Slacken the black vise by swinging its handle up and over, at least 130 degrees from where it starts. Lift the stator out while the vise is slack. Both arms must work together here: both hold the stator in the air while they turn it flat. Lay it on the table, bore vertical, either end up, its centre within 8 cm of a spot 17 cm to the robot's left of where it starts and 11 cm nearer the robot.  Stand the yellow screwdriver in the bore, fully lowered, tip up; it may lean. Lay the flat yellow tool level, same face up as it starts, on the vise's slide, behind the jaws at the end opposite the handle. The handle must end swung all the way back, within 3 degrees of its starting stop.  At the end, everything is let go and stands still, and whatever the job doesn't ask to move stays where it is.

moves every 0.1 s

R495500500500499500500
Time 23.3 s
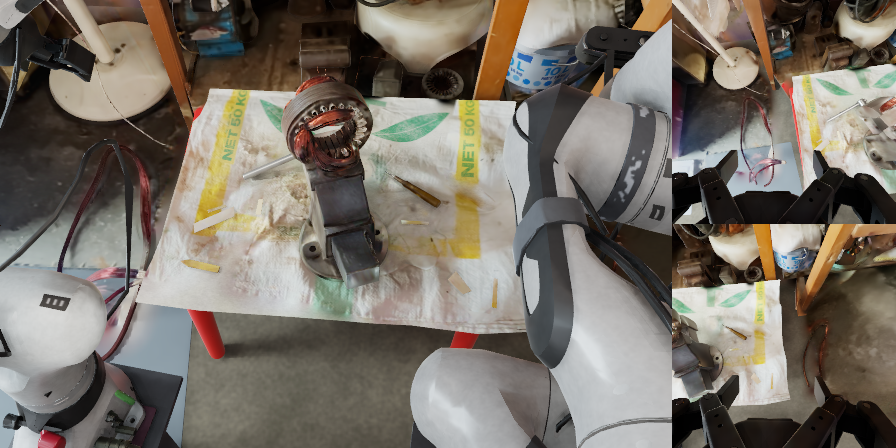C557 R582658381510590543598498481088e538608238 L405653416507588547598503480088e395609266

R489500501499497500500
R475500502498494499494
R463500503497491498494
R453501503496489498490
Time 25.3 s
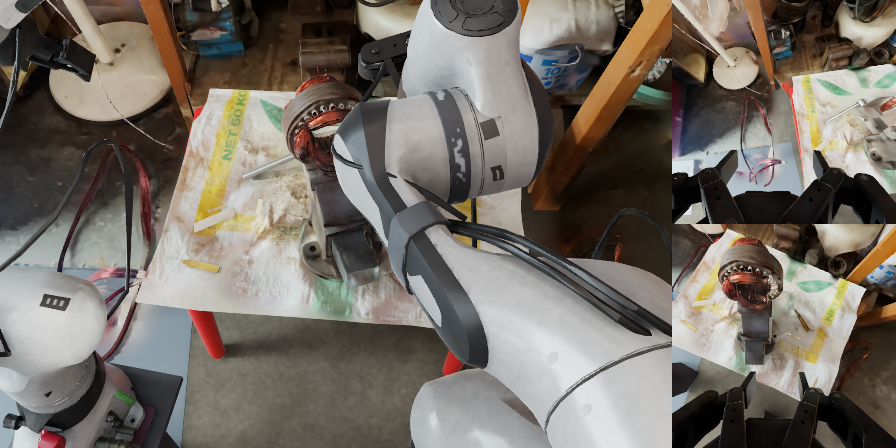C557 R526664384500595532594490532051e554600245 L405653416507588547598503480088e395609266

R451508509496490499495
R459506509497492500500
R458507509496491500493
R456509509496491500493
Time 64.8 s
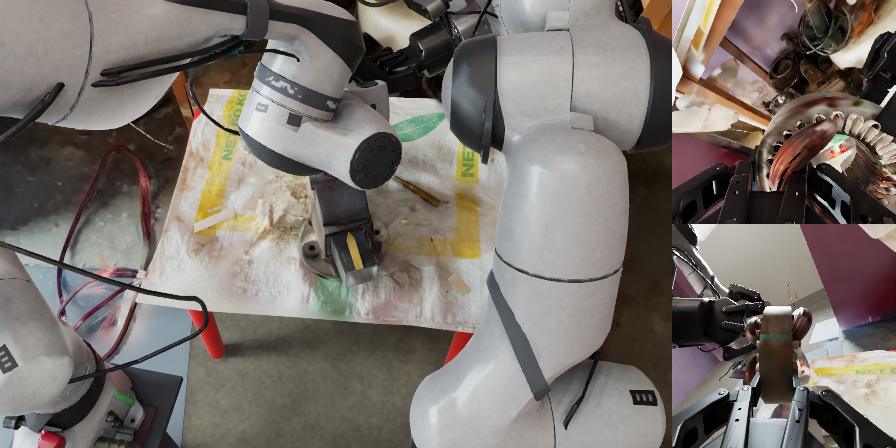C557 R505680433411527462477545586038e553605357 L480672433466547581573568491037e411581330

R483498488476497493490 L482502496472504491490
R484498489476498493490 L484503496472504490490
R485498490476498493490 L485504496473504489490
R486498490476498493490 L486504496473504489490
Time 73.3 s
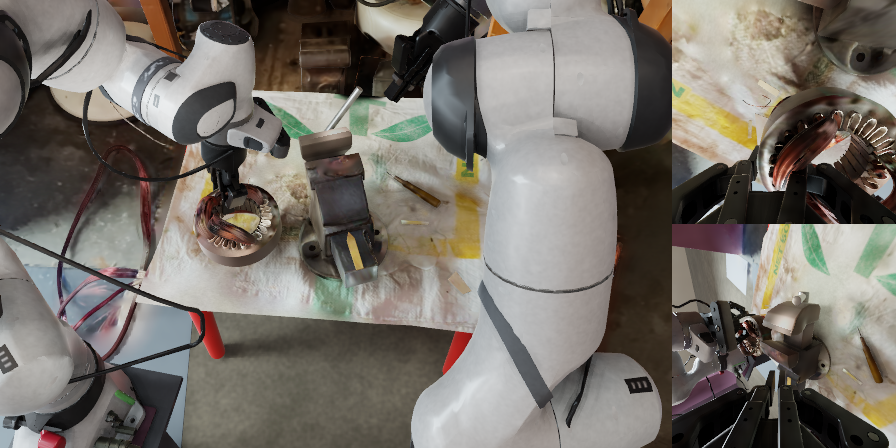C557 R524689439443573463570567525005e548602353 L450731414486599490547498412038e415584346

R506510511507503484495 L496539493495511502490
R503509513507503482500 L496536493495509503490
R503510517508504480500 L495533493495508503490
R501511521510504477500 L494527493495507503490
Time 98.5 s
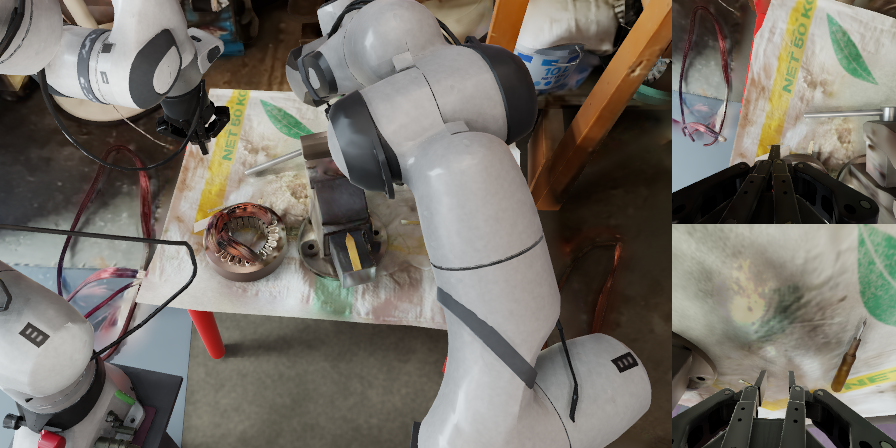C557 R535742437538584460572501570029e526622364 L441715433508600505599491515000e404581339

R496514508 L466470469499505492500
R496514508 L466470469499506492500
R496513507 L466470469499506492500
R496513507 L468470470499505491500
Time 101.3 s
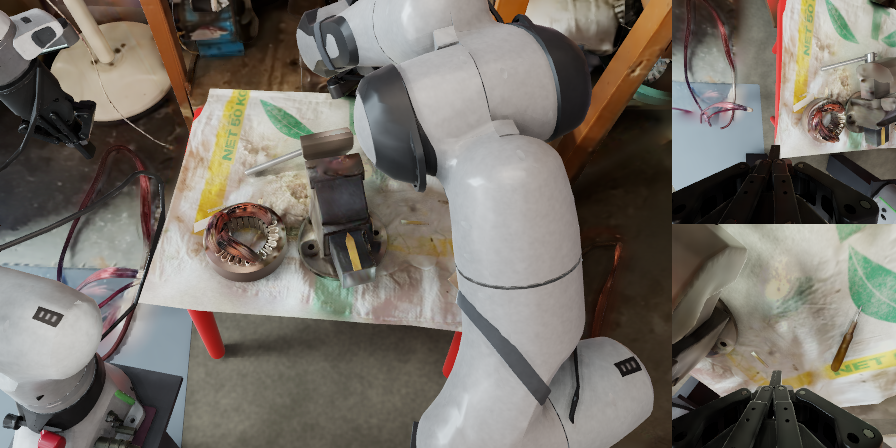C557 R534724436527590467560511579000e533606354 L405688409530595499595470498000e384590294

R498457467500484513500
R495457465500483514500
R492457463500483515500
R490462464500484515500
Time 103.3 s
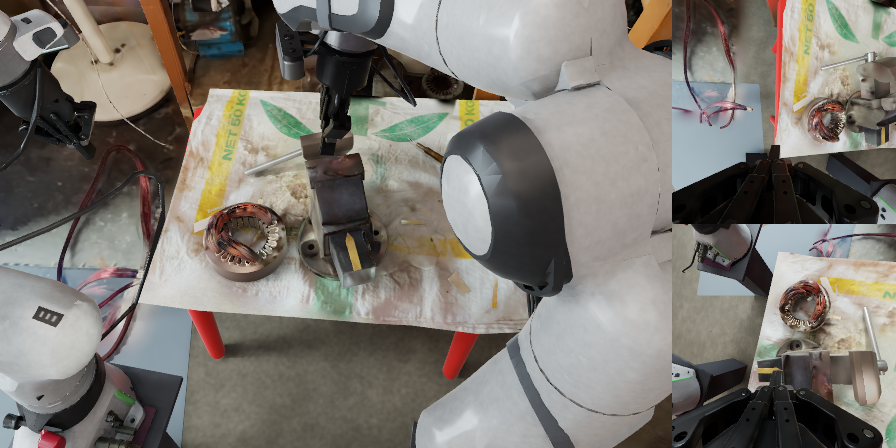C557 R495685405482594472484525595000e545583317 L405689409530595499595470498000e384590294

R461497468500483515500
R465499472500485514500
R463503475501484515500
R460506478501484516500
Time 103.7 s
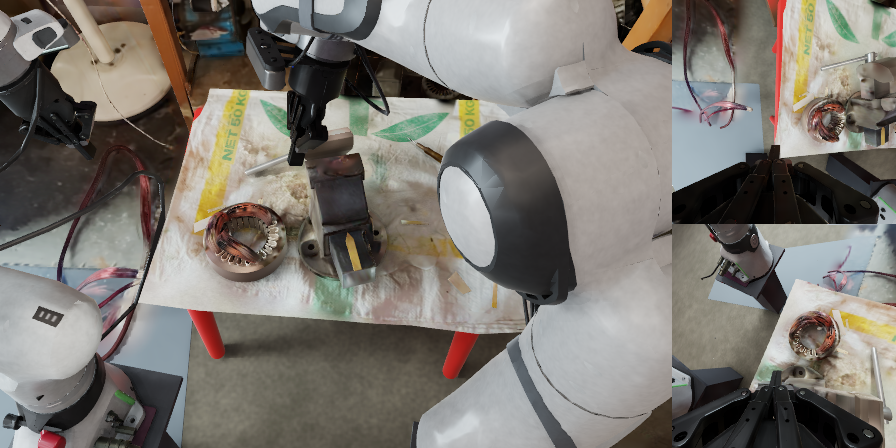C557 R483684399473591468468522592000e545583316 L405689409530595499595470498000e384590294

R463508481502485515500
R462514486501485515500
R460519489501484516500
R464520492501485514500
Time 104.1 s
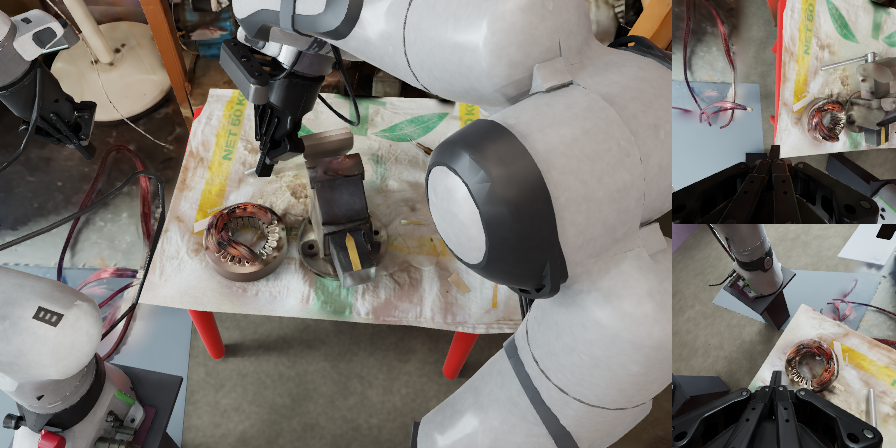C557 R472687396465587465453516587000e542584319 L405689409530595499595470498000e384590294

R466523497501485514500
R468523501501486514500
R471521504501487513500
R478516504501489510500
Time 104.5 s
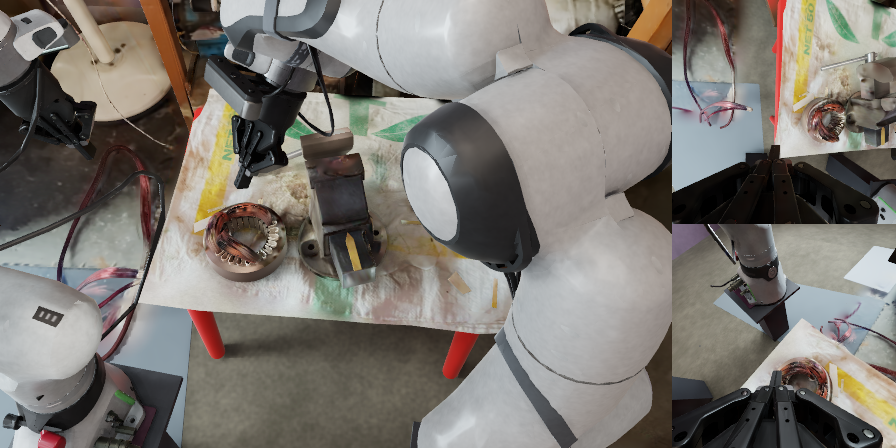C557 R463694396459582460442510581000e539586325 L405689409530595499595470498000e384590294

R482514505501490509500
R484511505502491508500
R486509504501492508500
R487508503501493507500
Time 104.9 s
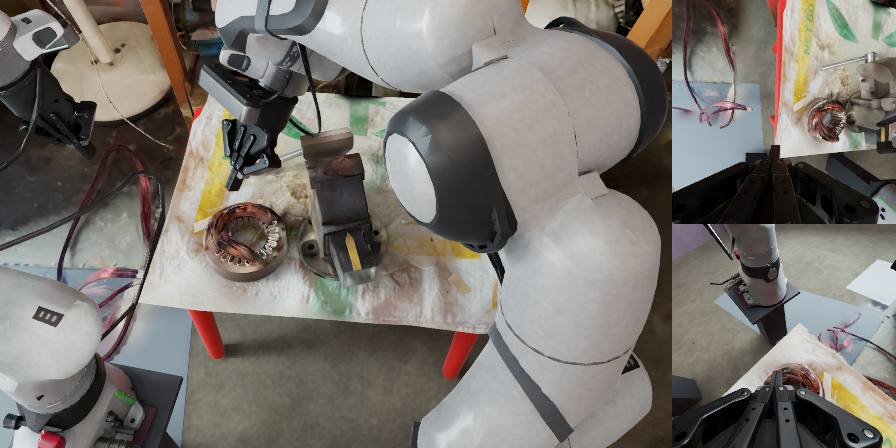C557 R459697398457580458436506577000e536589330 L405689409530595499595470498000e384590294

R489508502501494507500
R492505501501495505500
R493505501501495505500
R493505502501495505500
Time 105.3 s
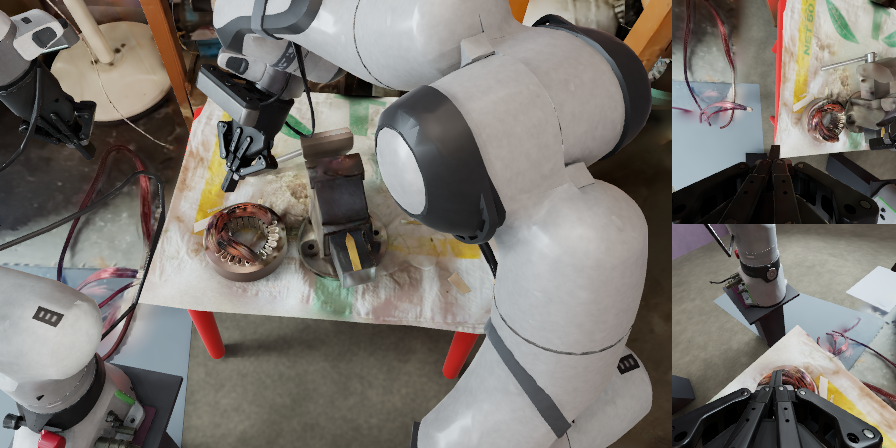C557 R457699399456579457434504575000e535590333 L405688409530595499595470498000e384590294

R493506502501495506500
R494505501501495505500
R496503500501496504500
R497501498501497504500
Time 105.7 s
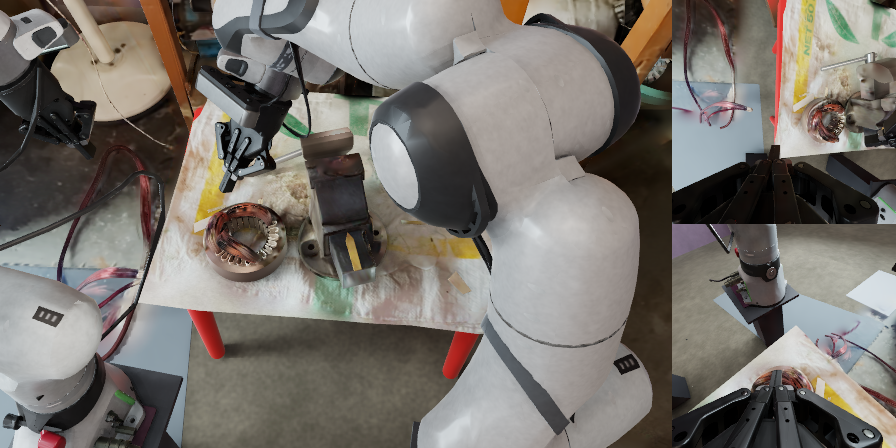C557 R456701400455578456433503574000e534592335 L405688409530595499595470498000e384590294

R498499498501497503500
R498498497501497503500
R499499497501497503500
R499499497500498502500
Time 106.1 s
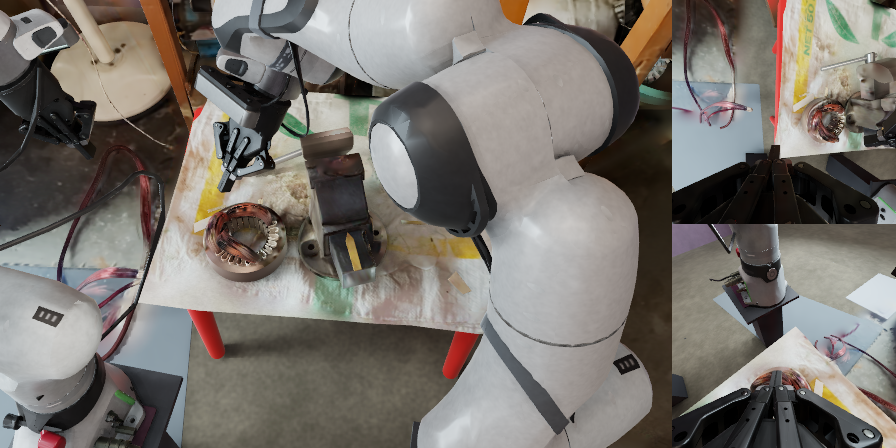C557 R455701400455578456431501573000e534592335 L405688409530595499595470498000e384590294

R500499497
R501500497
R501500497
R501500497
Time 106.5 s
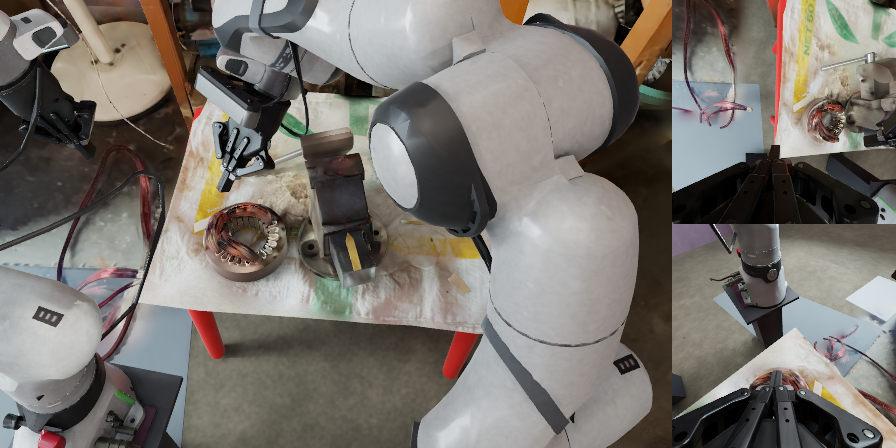C557 R455701400454577456431500572000e534592335 L405688409530595499595470498000e384590294

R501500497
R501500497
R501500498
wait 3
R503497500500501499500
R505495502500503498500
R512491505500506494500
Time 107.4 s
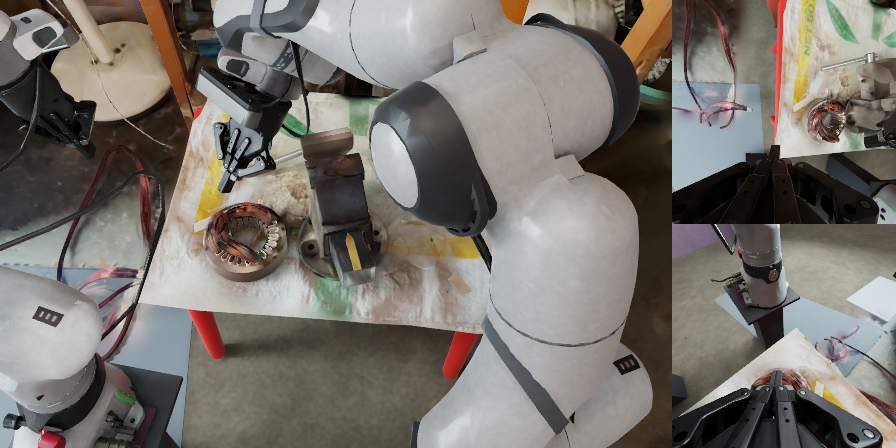C557 R456701400454577456431501573000e534592335 L405688409530595499595470498000e384590294

R518487507500509491500
R529482512500513486514
R538480514501516482506
R545482516501517479507
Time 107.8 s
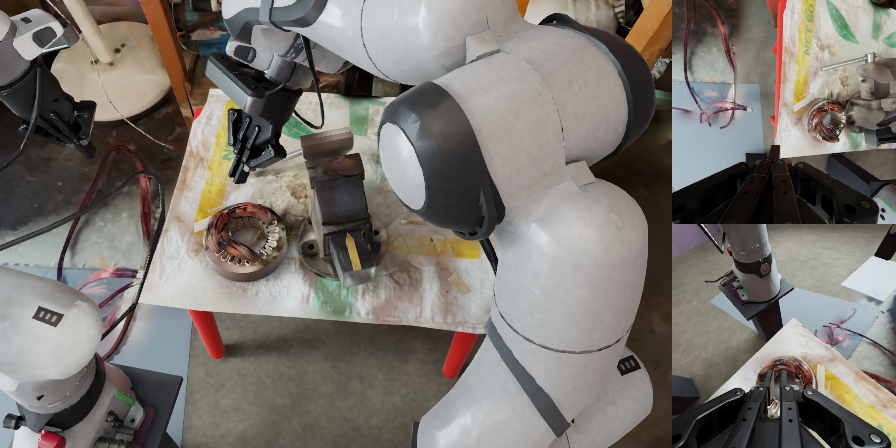C557 R462698404458581460441508580009e536590333 L405688409530595499595470498000e384590294

R549485516500518478500
R538489511500514483500
R539493511500515483500
R542496513500516482500
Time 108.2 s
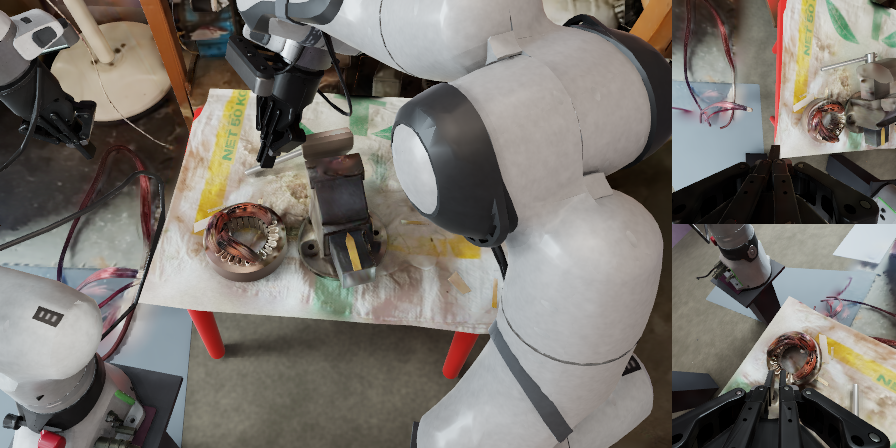C557 R473695409466587465455517588010e538588330 L405688409530595499595470498000e384590294

R535497510501513485500
R538497512501514484507
R541497514501516482507
R534497511501513484505
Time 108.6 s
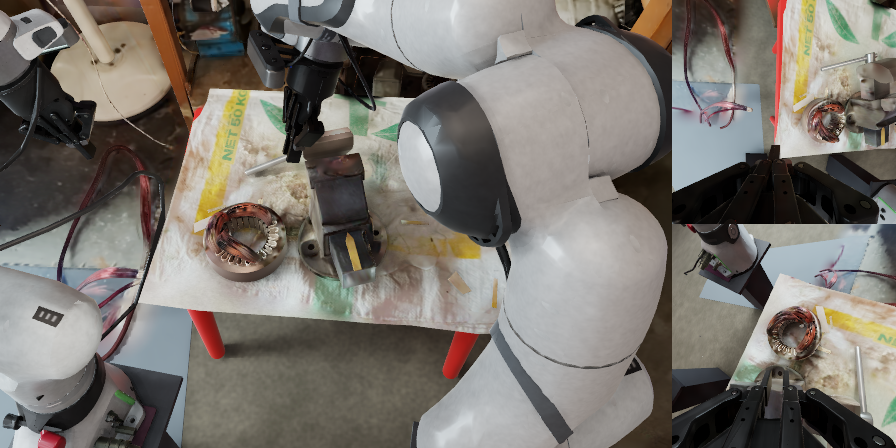C557 R483696413474591469470523593017e539588330 L405688409530595499595470498000e384590294

R537498514501514484500
R540499516501516482500
R533498514501513485500
R536499517501514484507
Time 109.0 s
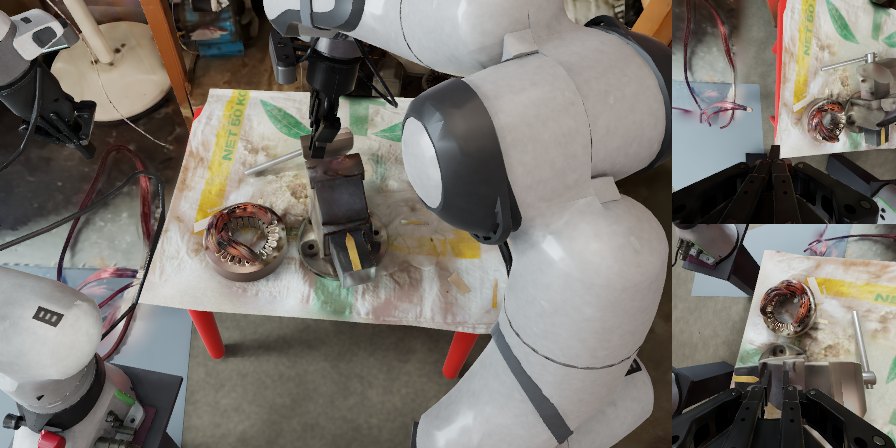C557 R493697416482594471485526595018e540588330 L405688409530595499595470498000e384590294

R539500520501516482507
R532499518501513484505
R533503521501514483500
R536506523500516481500
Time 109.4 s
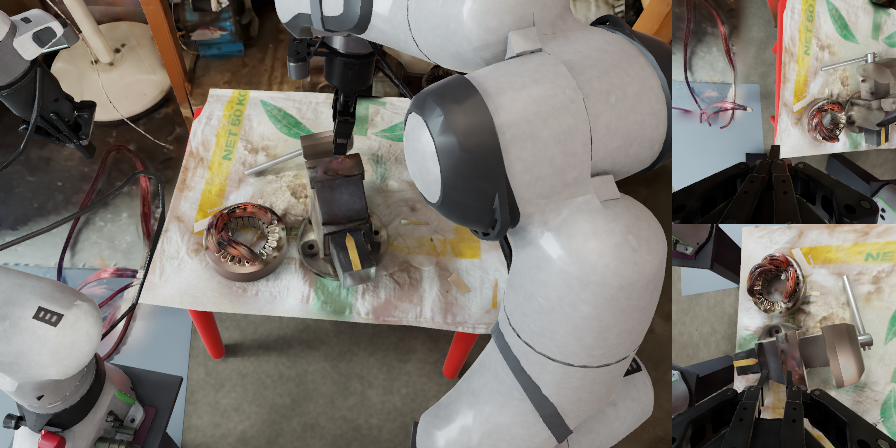C557 R503698420491596473502527596024e541588331 L405688409530595499595470498000e384590294

R530506521500513484500
R532509523501514483505
R536511525501516481505
R529508522501513484500
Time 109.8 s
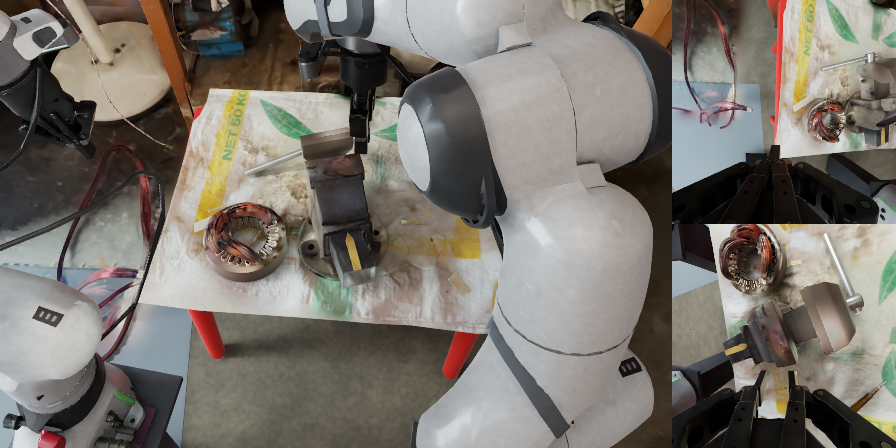C557 R513702423501596472518527595029e540590335 L405688409530595499595470498000e384590294

R531511523501514483500
R534514525501515481500
R528511522501513484500
R529515523501514482500
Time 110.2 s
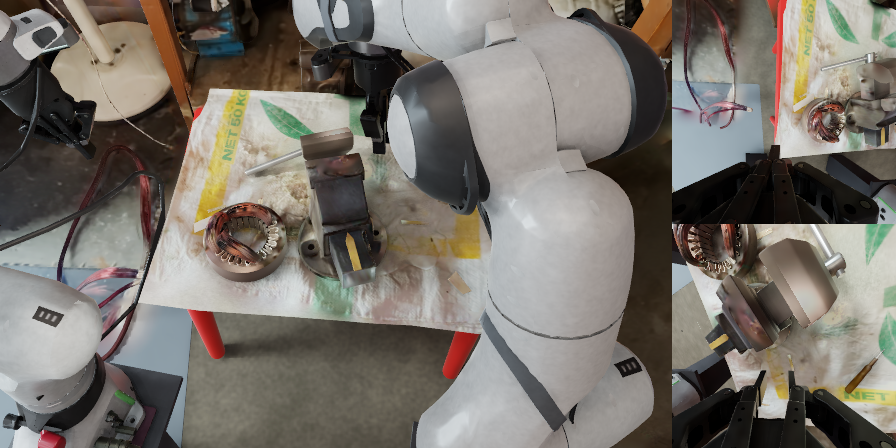C557 R521707427510595471533525591029e538593340 L405688409530595499595470498000e384590294

R531519524501516480500
R524514521502512483500
R524520522502513482500
R524523522502515480500
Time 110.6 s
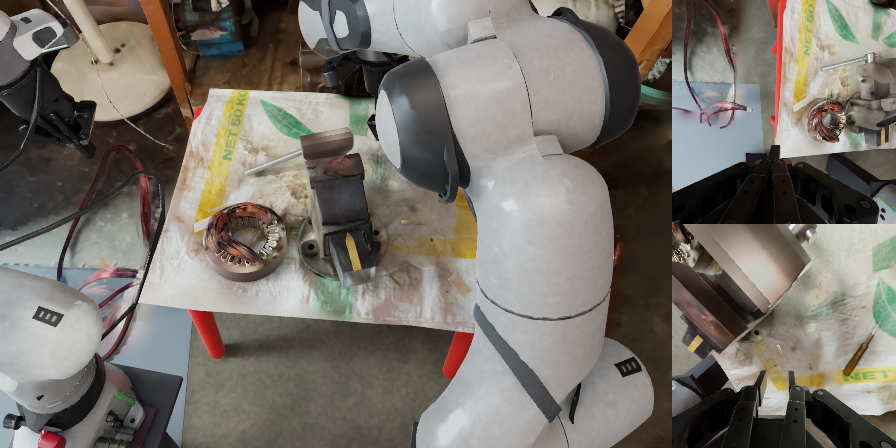C557 R529713430518593468548520585029e536598346 L405688409530595499595470498000e384590294

R520518519502512483500
R517520519502512483500
R514519517502511483500
R513517517502510483500
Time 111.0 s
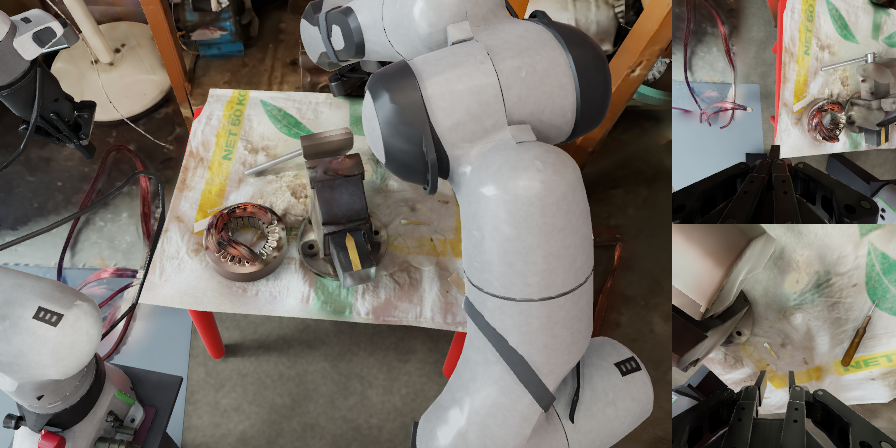C557 R533721432525590464560515579029e534603352 L405688409530595499595470498000e384590294

R510512516502508485500
R508510515503507487500
R507507515503506488500
R507505514503505488500
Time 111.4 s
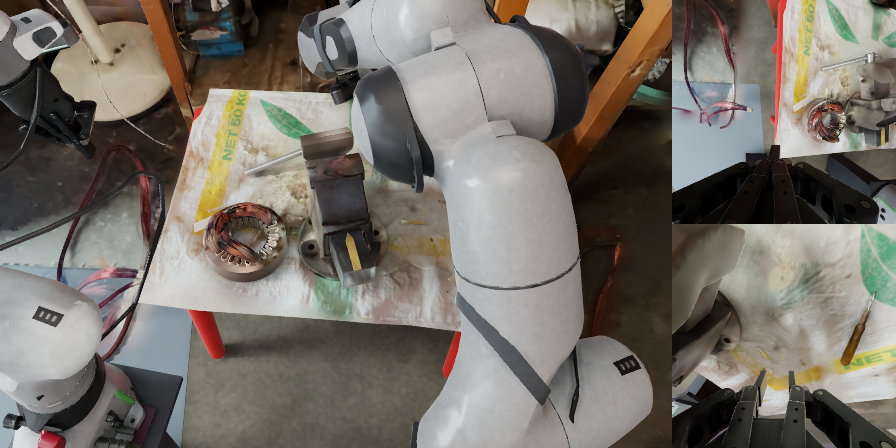C557 R535726433529588462566511574029e532608355 L405688409530595499595470498000e384590294

R507504513503505489500
R506503513503504489500
R506503512503504490500
R506503512503504490500
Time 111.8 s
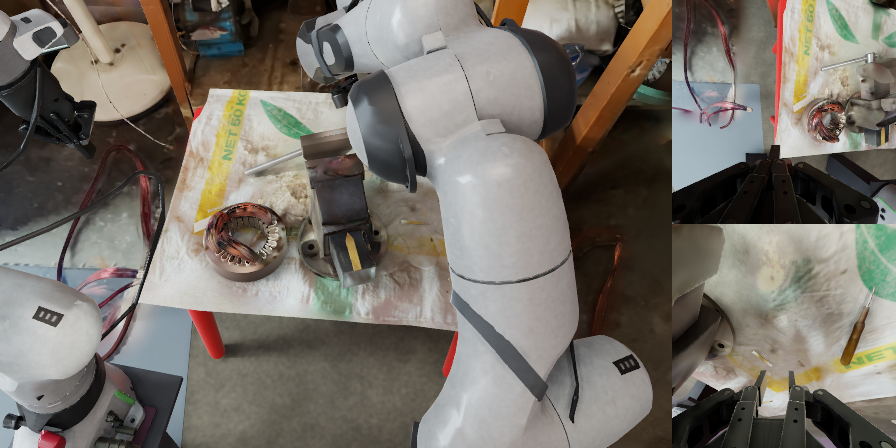C557 R536729433531586460570508571029e531610357 L405688409530595499595470498000e384590294

R505502512503503490500
R504499512503502491500
R504496511503501492500
R504494511503500493500
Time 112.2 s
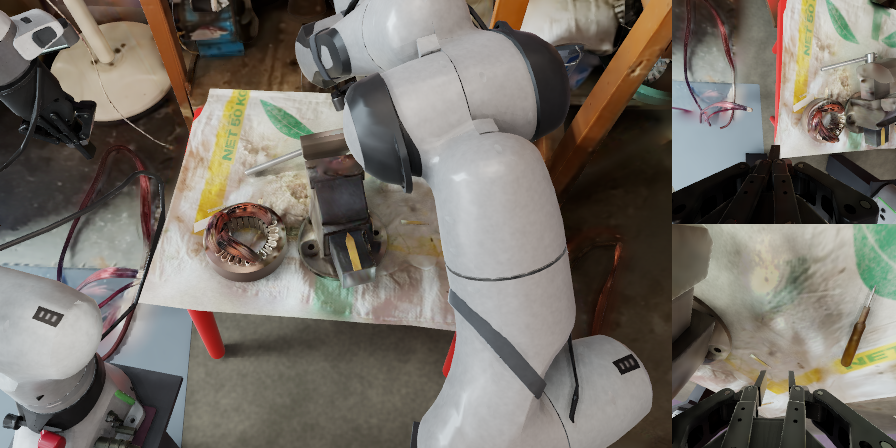C557 R536731434532586460571507570029e530612359 L405688409530595499595470498000e384590294

R504493511503500493500
R504493511503500493500
R502495509502500494500
R501498506502500496500
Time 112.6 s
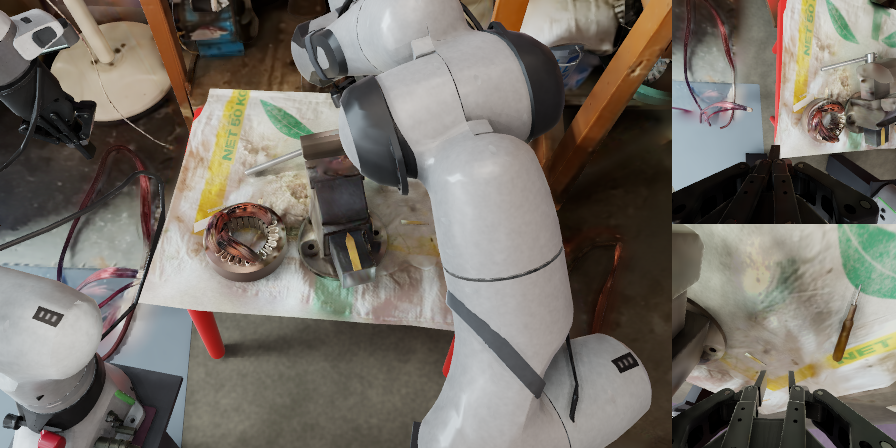C557 R537729436536585461571501570029e529613359 L405688409530595499595470498000e384590294

R501500503
hold
hold
hold
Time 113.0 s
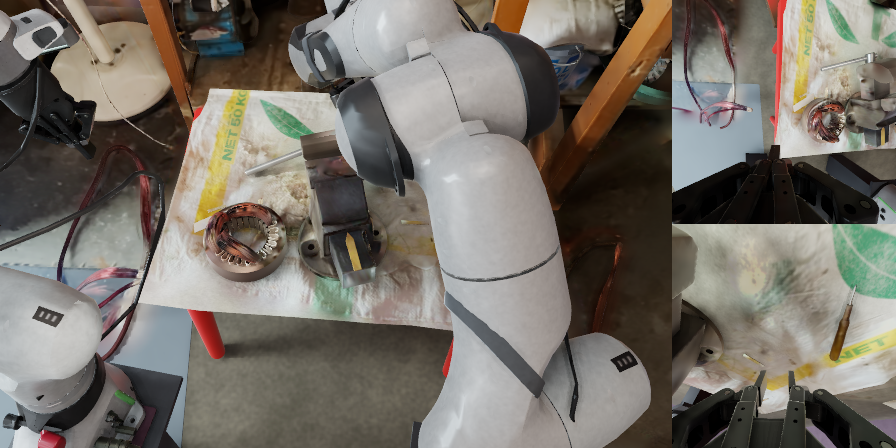C557 R537729436538584462572500570029e528613359 L405688409530595499595470498000e384590294

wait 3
R501501503
R502501507
R508502517500498501500
R513504527499497501500
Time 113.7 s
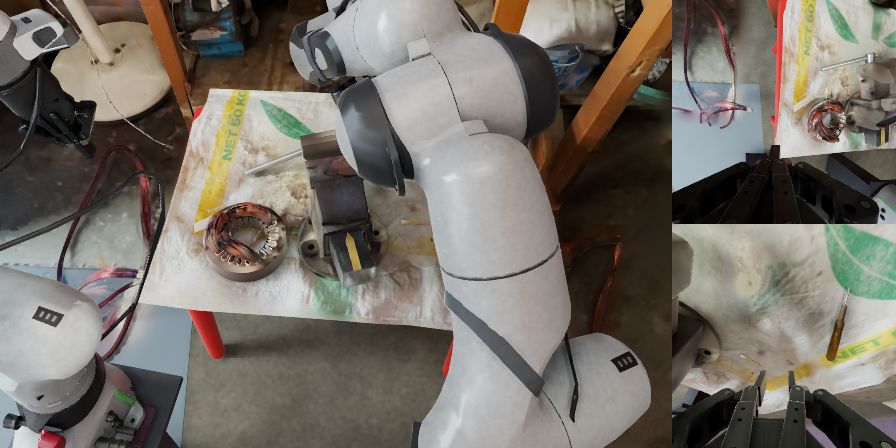C557 R538729439538585463572499570029e528615360 L405688409530595499595470498000e384590294

R519506537499496502500
R522507543498495502500
R518507536498495502500
R516510536498495501500
